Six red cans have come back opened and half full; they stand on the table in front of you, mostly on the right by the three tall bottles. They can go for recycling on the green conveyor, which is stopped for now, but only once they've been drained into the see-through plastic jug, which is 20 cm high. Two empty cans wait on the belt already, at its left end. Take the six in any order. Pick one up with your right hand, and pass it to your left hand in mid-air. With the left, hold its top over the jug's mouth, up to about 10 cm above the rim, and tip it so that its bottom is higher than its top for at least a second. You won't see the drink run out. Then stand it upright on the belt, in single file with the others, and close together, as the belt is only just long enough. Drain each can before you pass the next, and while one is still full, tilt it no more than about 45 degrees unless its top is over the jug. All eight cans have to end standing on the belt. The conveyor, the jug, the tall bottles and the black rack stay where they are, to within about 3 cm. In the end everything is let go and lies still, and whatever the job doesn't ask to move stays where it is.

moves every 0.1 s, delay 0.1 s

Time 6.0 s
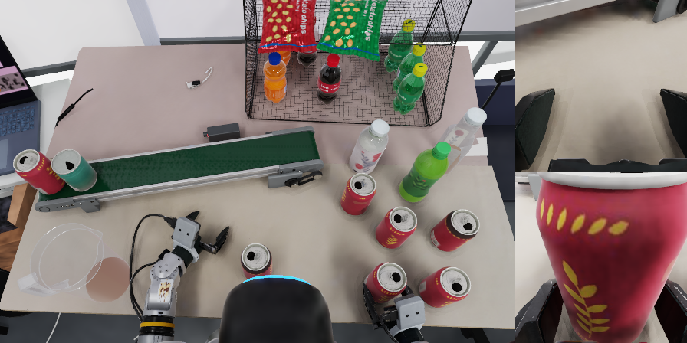C562 R555704291476524594597502525066e548674209 L464709329548533582587495451082e444687245

hold
R500495500500496500490 L500495495501501500500
R499490500500492500490 L500491490503502499500
R493482505500487500490 L499477476506506499500
R487479509500483500490 L498463467509508498500
R471476519500477501490 L500447460511512498500
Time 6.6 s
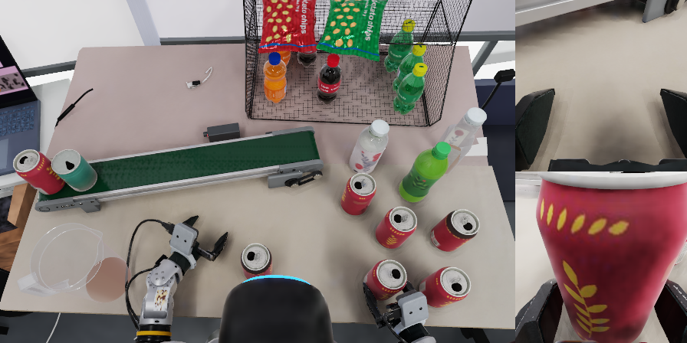C562 R553701292465525590593501536066e552673211 L464706323551531580585496448082e443685241

R459476527500473502490 L503437458512513497500
R446477532500470502490 L505432463509515499500
R440481531499470503490 L508431468506515500500
R437483529499472503490 L511435482502516503500
R436484527498473502490 L512442490499515505500
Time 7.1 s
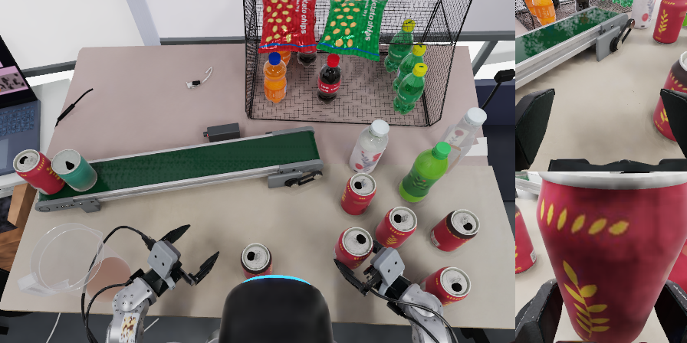C562 R533689306430522568569499572066e564674228 L465680307567521571572503431082e434675231

R436485523498474501490 L513449503495515508500
R436485521497474500490 L512454511493513509500
R435486516498475499490 L510464515491508508500
R434485514498476499490 L506472515490503506500
R438488509499479497490 L503484511491500503500e492463522
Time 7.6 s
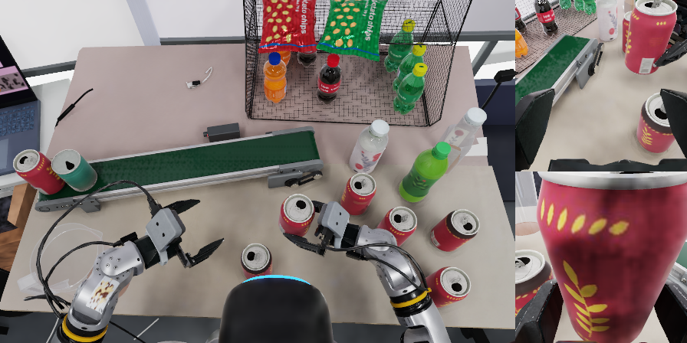C562 R501678318407519531531496595066e562676260 L473657310577535553553511416082e420659249

R442489507500482496490 L500490509493499502500e496471512
R453492504500486496490 L498495506496498499500
R461492503501489497490 L498494505
R474494503501493498490 L497496504
R482493503502496499490 L496495504
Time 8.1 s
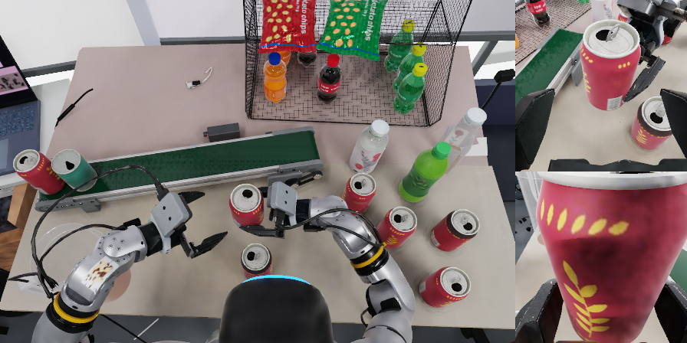C562 R481675319403523510509496600066e551673277 L474656311577541550552507415082e418651254

R491493503 L496495504
R495492503 L496495504
R497492503 L497496503
R498491503 L498496502
R498491503 L499497501
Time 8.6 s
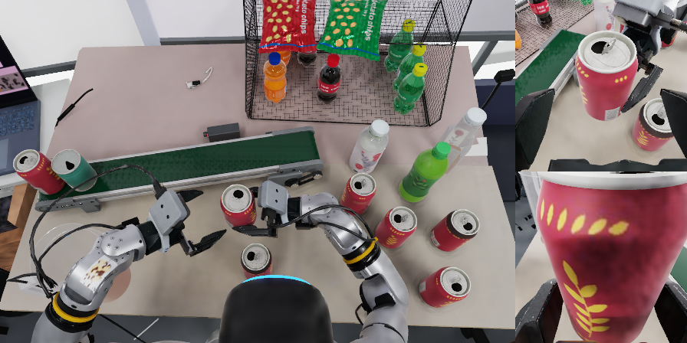C562 R479675319403524508507496600066e549673279 L473655312576540551553506415082e418651254

R498491503
R498493503
R499495502
R500498502
hold
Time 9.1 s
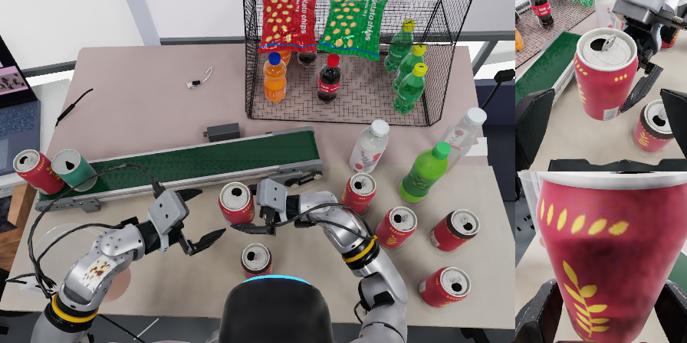C562 R479673319403523509507494600066e548672279 L473654312576540551553506416082e418650254

hold
hold
hold
L509505507
L518510514
L516511511
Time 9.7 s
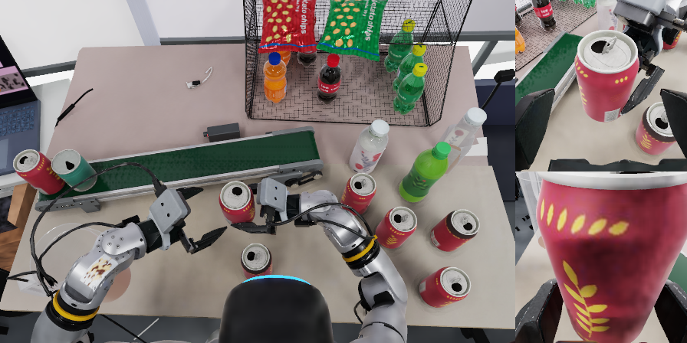C562 R479673320403523509508494599066e548672280 L476654314576539552553509416082e419650256

L515515509496500500500
L514514509497500500500
L516512510
L513514508
L510512508
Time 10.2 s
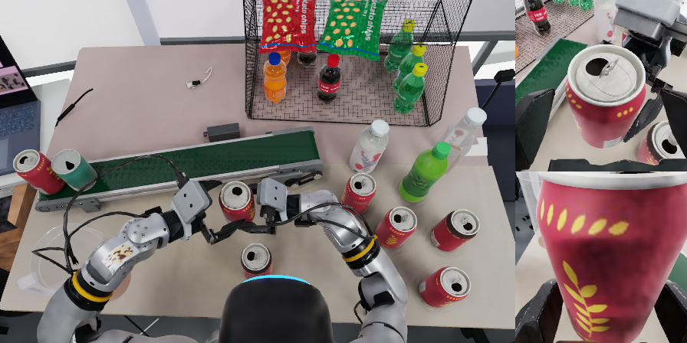C562 R479673320403523509508494600066e548672280 L482657318577539551553507415082e420650263

L508510507
L506508506
L506508505
L506506505
L505505503
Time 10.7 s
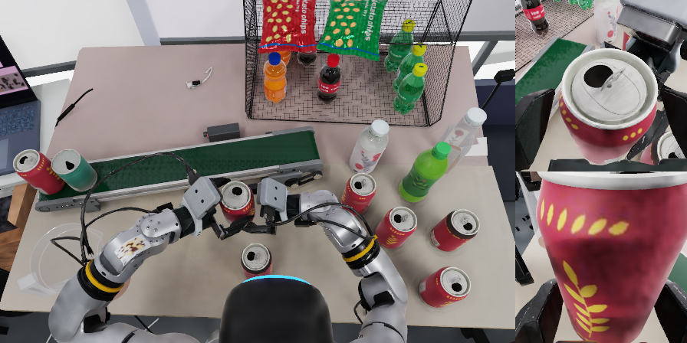C562 R479673320403523509508494600066e548672280 L486660320577539551553506415082e422652267

L503505502
L503504502
L503503502500500501468
L502502501500500501468
L501502500500500501480
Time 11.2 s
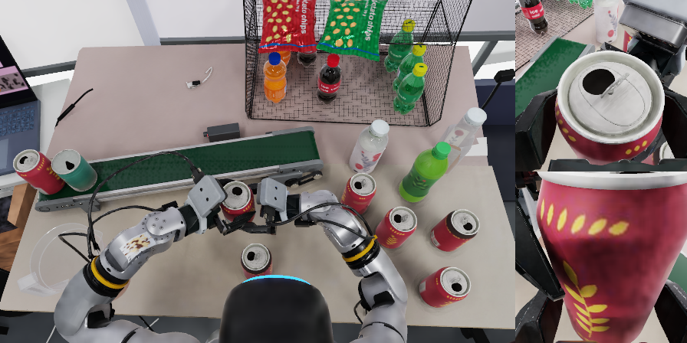C562 R479673320403523509508494600066e548672280 L487661321576540551553506415068e423652269

L501501500500501500484
L501501500500501500484
L501501500500501500484
hold
hold
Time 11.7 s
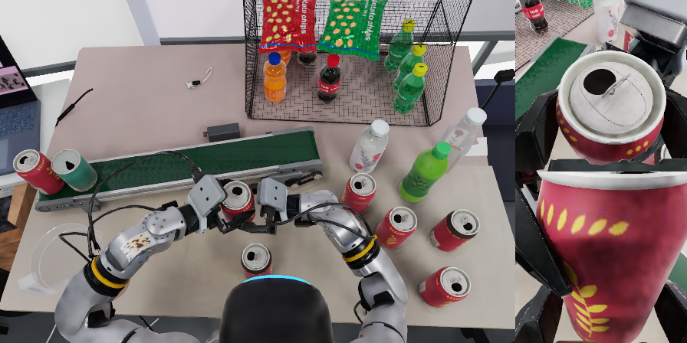C562 R479673320403523509508494599066e548672280 L487661321576540551553506415066e423653269

hold
hold
hold
R499499499500499500517
R499499499500499500517
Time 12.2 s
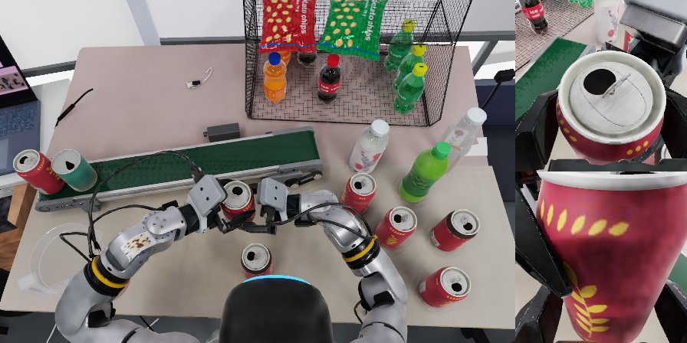C562 R479673320403523509508494599067e548672280 L487661322576540551553506415066e423653269

R500500499499500500513
R501504500 L501497501
R501504500 L501497501
R501503500 L500497501
R501502500 L500498500
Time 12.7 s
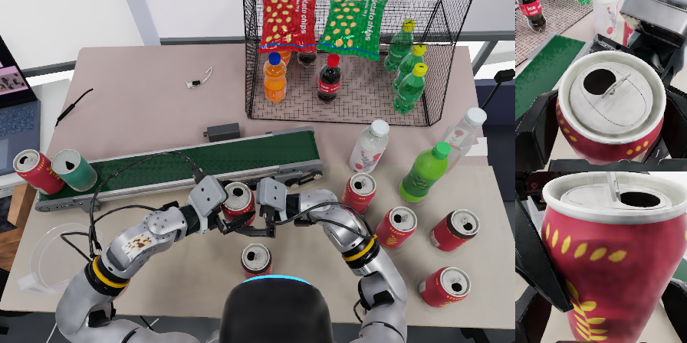C562 R479672320403523509507494600081e549672280 L487662321576541550553506415066e423653269

R507500500 L500498500
R514498499
R531494498 L494498502501496500490
R543490496 L489496504502493500490
R547493493501499499500 L476492507504484498490
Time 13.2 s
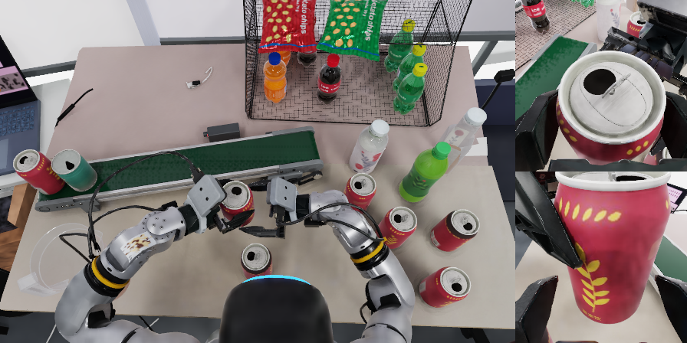C562 R488672319403524510509495600081e553671277 L485662323574540554556507418066e422653267

R543497490501497499500 L467487509506479497490
R536509487501496498500 L456482512509472495490
R530519485500495497500 L453477513511469494490
R521535478499495497500 L449476510511468493490
R516546475499496496500 L447475508512468492490
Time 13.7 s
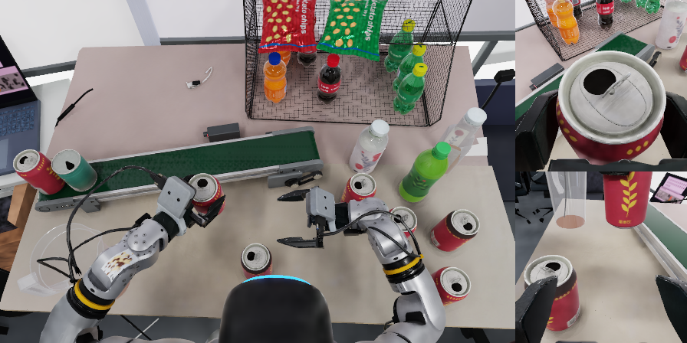C562 R503678312404527503503497600081e562672267 L466658328547530583585509448066e420654257

R507549472498497499500 L445477503511467491490
R500547471499497500500 L444478499511467490490
R496540475499499502500 L443480494511468489490
R497534478499500502500 L443482490511469488490
R498523485 L444484485511469487490
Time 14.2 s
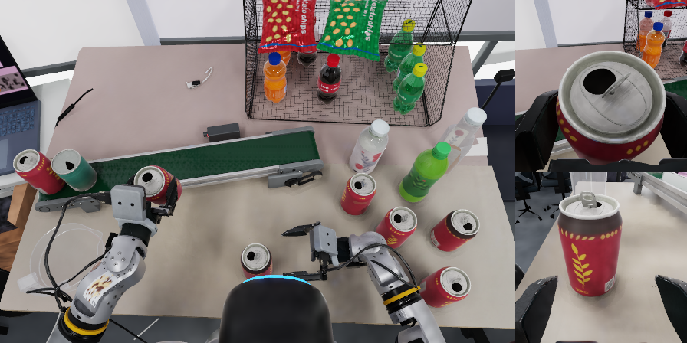C562 R503697300403525500501501600081e562678256 L441650328504513599600498496066e421661249

R498516489499500501500 L446486482510470487490
R499509494 L449489478511471485490
R500506496 L450491476511472484490
R500505497 L454494475513474482490
R500504497 L457494475514475482490
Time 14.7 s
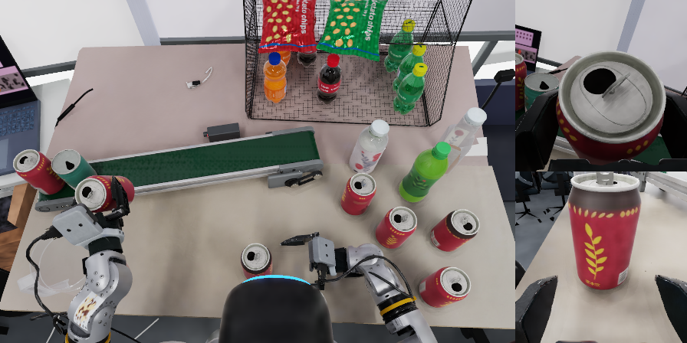C562 R503700298403524501501501600081e561680253 L417645320461501592588470538066e425670245

R500504497 L463496476515477481490
R500504497 L468496478516478481490
R501503498 L475499484518481480490
R500502499 L480500489520484480490
L486501494521486480490
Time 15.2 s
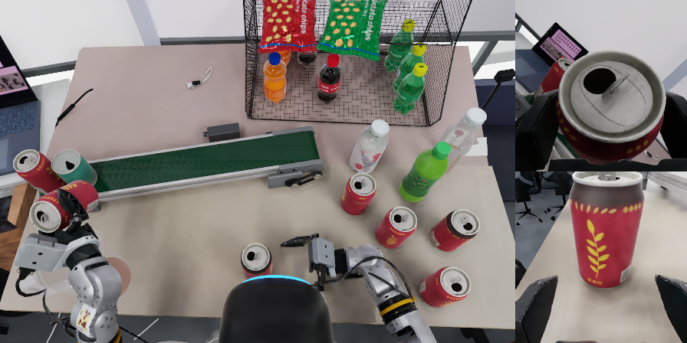C562 R503701298403524500501501600081e561680253 L403643311434497575559437550066e431677247

L491501496521487481490
L497499497522489481490
L501499497522490482490
L505498497523491482490
L507497497524491483490
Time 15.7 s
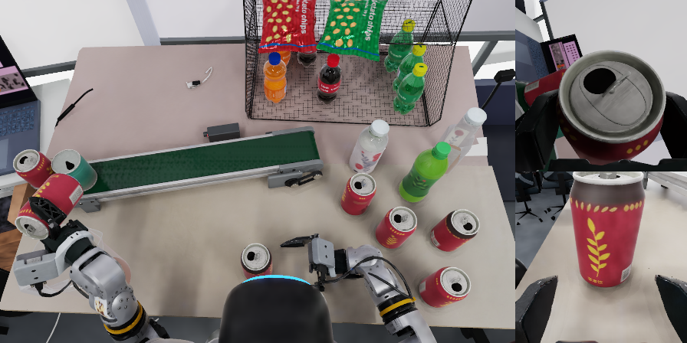C562 R503701298403524500501502600081e561680253 L397644308418500558522407531066e440683260

L510495496525491484490
L512493496526492484490
L514492494526493485490
L515491494527493486490
L514492495524495489490
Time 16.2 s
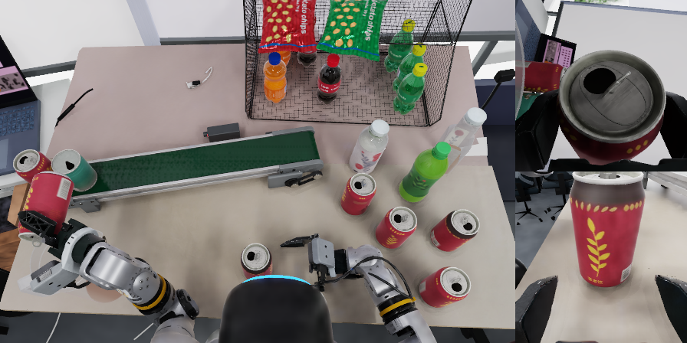C562 R503701298403524500501502600081e561680253 L399644303410508543485402488066e453682273

L513491497522496491490
L511490499515498496490
L510490501511500498490
L509491503505501502490
L508491506502503503490
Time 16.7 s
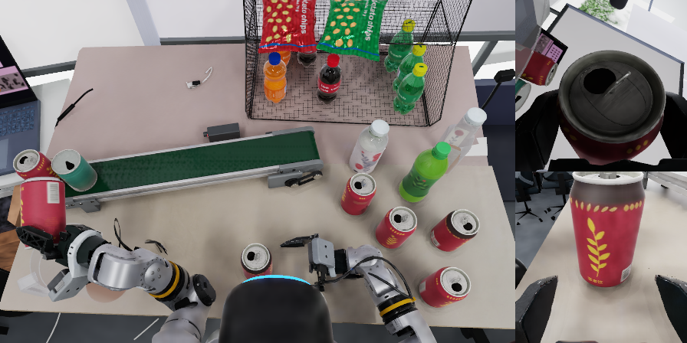C562 R503701298403524500501502600081e561680253 L401644300408512537474410465066e460680278

L508491507500503504490
L508489507500504505490
L508490508500504505490
L508491508500504505490
L506492507500504504490
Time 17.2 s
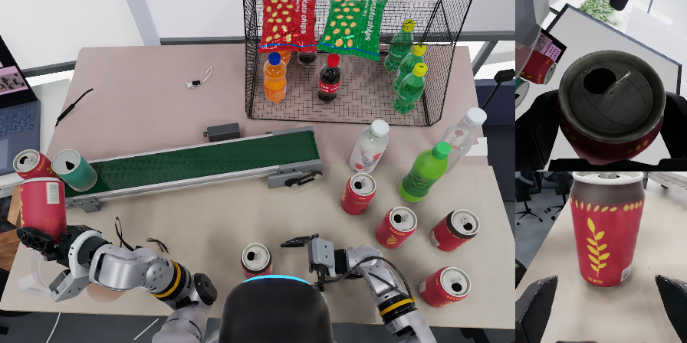C562 R503701298403524500501502600081e561680253 L401643301408511537475410465066e460680279

L504495505500503503490
L502497502
L501499502
hold
hold
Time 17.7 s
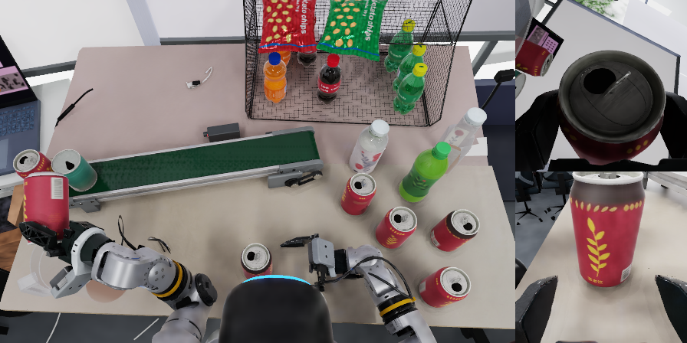C562 R503701298403524500501502600081e561680253 L402642302409508540477409465066e460680279

hold
hold
R493500499 L500501503497500501490
R485500499 L500501507494501502490
R477501499 L499503516485502505490
R474503499 L499504523479503508490
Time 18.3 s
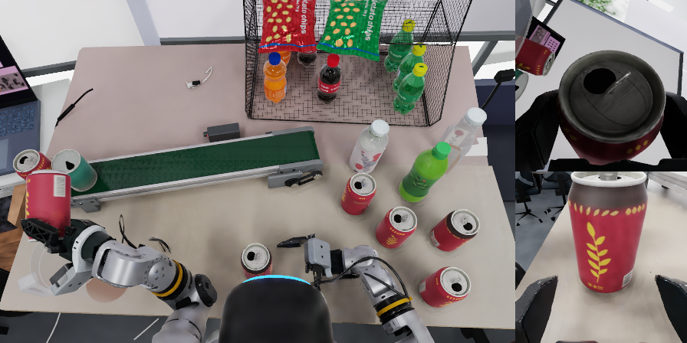C562 R499701298403524500501502600081e559682254 L403642305409508542478407471066e459680279

R473505499 L499506531473504510490
R474506499 L499507536470505511490
R478506499 L499508538468506512490
R482506498 L500510538468506513490
R487505499 L501510537468506512490e494493506
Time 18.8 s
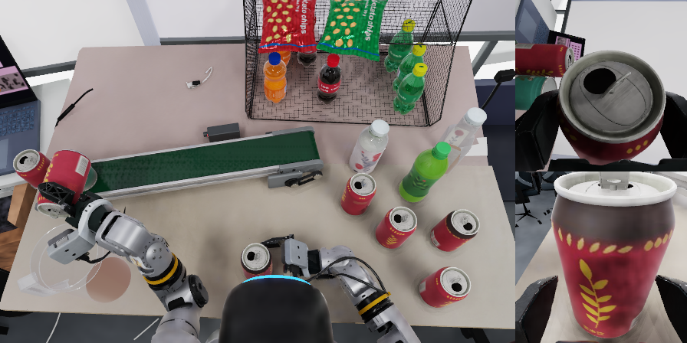C562 R488703298403524500501501600081e555684256 L403646320412512545495401516066e455678279

R490504499 L502510537468506512490e495490509
R495502499 L501510535469507512490
R498501499 L501510534469507512490
R499500499500500500469 L502510532469507511490
R499500499500500500469 L503509532469507511490
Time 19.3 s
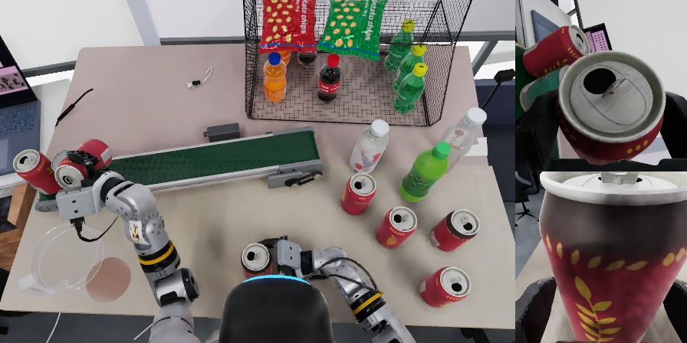C562 R486704298403524500501502600070e553685257 L404652336415519549516421559066e452674282

R499500499500500500481 L502510529469507512490
R499500499500500500485 L501511527470507512490
R499500499500500500485 L500511524470507511490
R499500499500500500485 L499511523470507511490
L497513520471508511490
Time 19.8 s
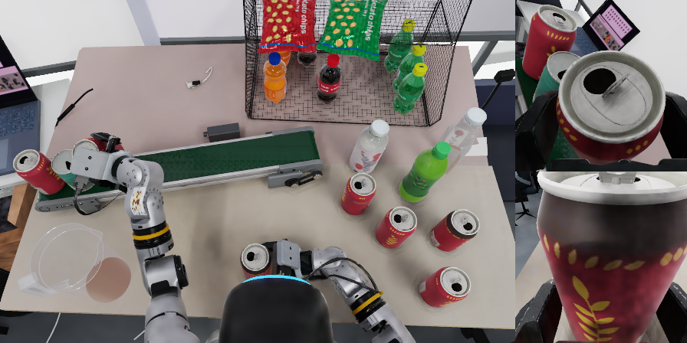C562 R486704298403524501501502600066e553685257 L406658348418527550536456582066e449667286

L494515517471509511490
L492515512476508510490
L491514510480508508490
L493513507488506505490
L494509505493504504490
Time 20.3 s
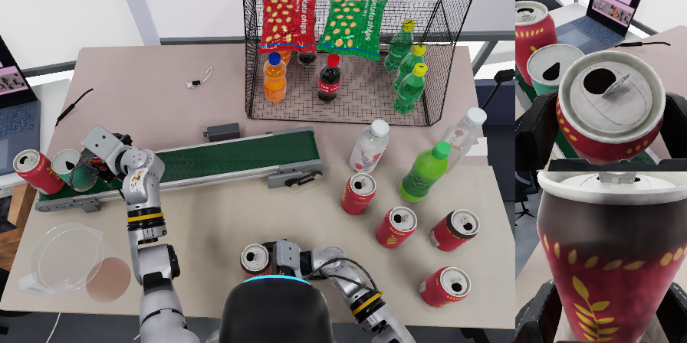C562 R486704298403524501501502600066e553685257 L404668354421535550552497585066e446661289

L496505503498502502490
L495501501501501502490
L495498500503500501490
L496497500504499501490
L496498500503499501490
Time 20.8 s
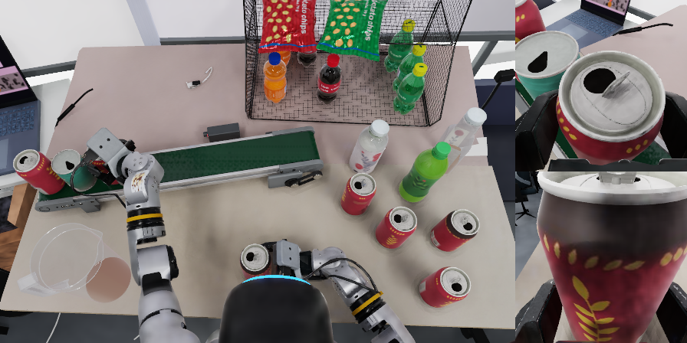C562 R486704298403524501501502600066e553685257 L404674356423537552557503582066e446661289

L497499500
L498499499
L499499499
hold
hold
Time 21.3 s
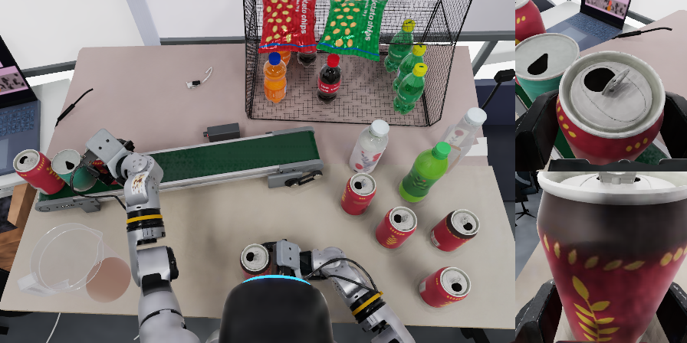C562 R486704298403524501501502600066e553685257 L403674356423535553557502582066e446661288

hold
hold
hold
hold
hold
L500499500500500500514
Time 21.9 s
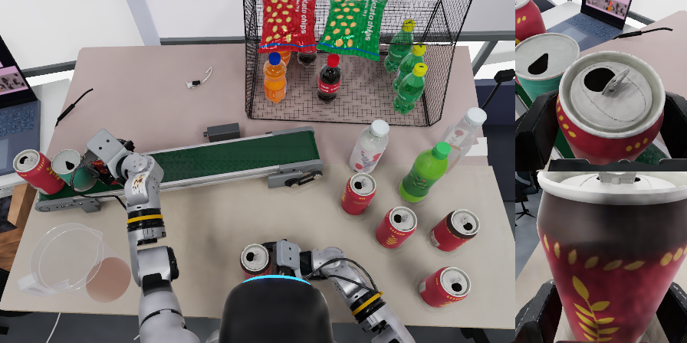C562 R486704298403524501501502600066e553685257 L403674356423535553557501582066e446661288

L500499500500500500507
L500499500500500500505
L499496500
L499496500
L499497500
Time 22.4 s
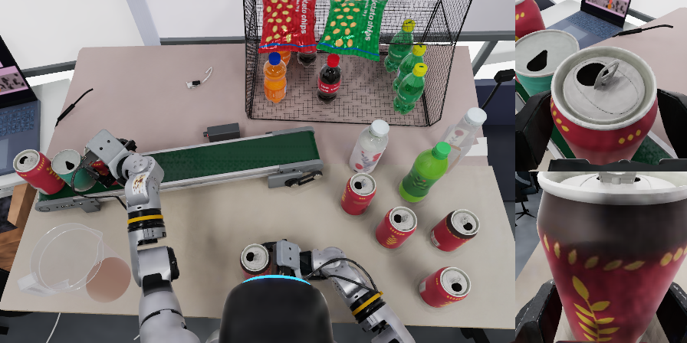C562 R486704298403524501501502600066e553685257 L404674356423536553557502582073e446662288

L499498500
L499498500
hold
L505497497
L511494494
L524490486
L535488480500503499500
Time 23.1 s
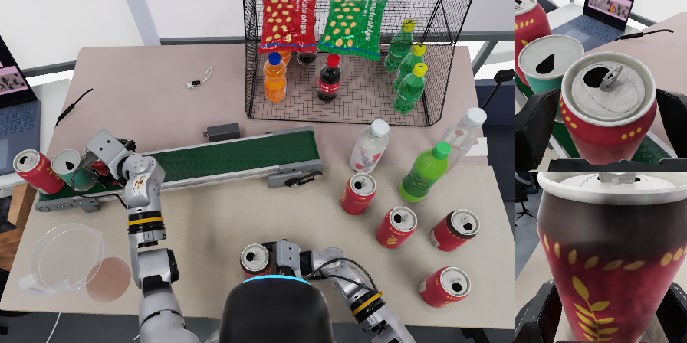C562 R486704298403524501501502600066e553685257 L406672353422535552556502583073e445665286

L542490480503513502508
L543492482505522504508
L542497485506530506505
L542499489506535506500
L541501489504537506500
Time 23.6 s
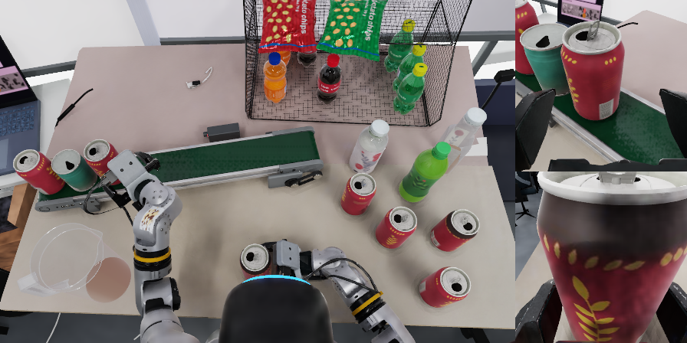C562 R486704298403524501501502600066e553685257 L422671344439527574578503563081e442675274

L540501489503537505500
L540500486502537505500
L538500484501537504500
L537496481500536503500
L536495479499535502500
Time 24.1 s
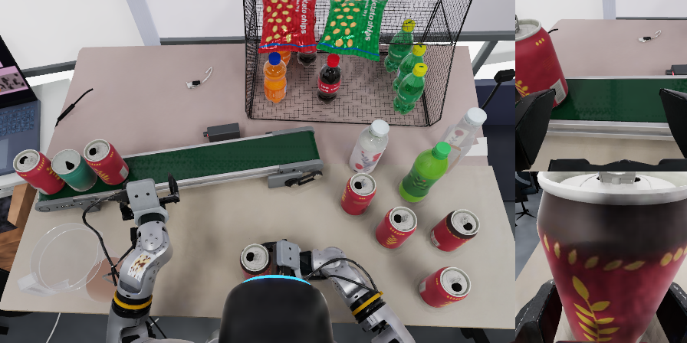C562 R486704298403524501501502600066e553685257 L438672337486523596599511512081e432676257

L537493476498535501500
L536492473497535501500
L536488471496534501500
L536487470496534500500
R500495500 L537485468494533500500
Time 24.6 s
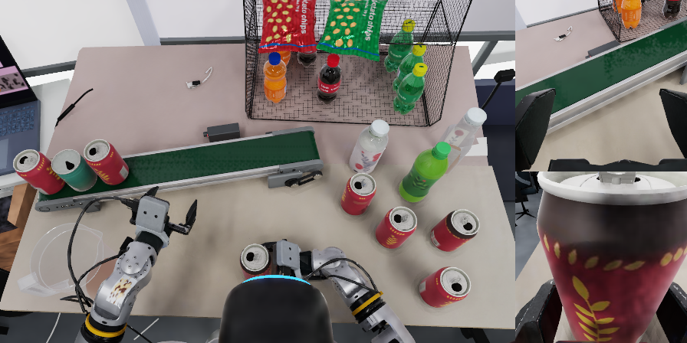C562 R486704298403524501501502600066e553685257 L453669326532529590592513463081e424669248

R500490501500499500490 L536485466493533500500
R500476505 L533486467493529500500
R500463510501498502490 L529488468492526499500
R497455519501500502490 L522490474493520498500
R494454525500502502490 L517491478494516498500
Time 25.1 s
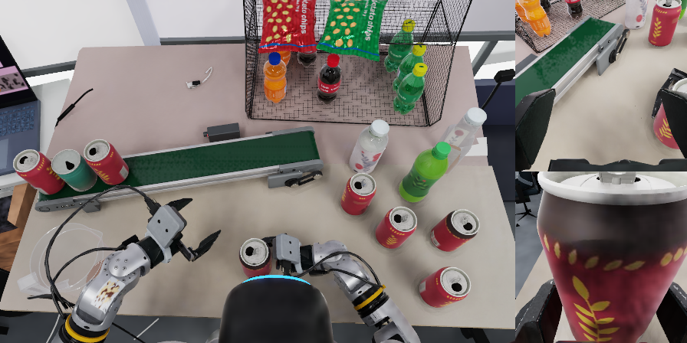C562 R486697300403525499500502600066e554683260 L469664312568537563565510424081e420660247

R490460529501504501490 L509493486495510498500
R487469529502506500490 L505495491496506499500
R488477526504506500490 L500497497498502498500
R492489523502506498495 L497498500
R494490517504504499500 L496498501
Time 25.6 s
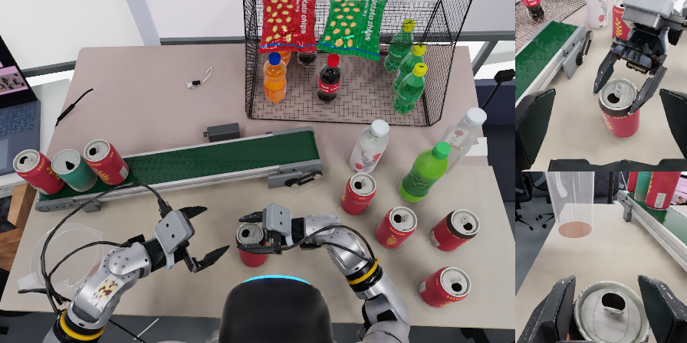C562 R480681311403523505504498600051e550679271 L475662306577540550552506415081e419656249

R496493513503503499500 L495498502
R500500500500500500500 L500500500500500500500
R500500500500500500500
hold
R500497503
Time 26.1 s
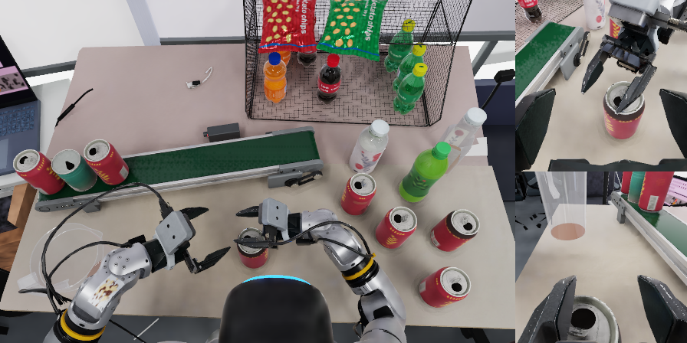C562 R479681312403523506506497600051e549679273 L475662306578540549551506414081e419656249

R500497502 L498499501
R500497503 L498499501
R507494502501500500531
R514492502501500500531
R527488501501500500519
R535486499
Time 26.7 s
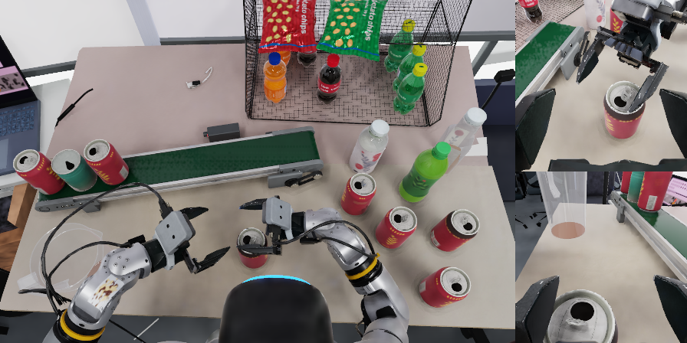C562 R482680312403524506505496600080e551678272 L475662306577540549551506414081e419656249

R531487499
R529492498
R529498497500500500500
R529511496500501499500
R523518495499501499500
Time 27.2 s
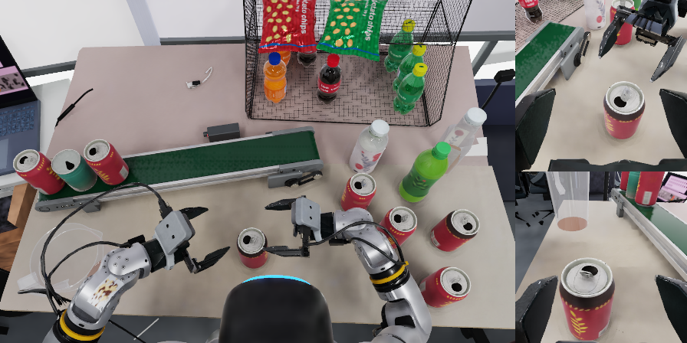C562 R496679310403525506505498600081e558676267 L475661306577540549551506414081e419656249

R515529496499502500500
R510532498500504499500
R506531498500504500500
R503522499
R503518500501503500500
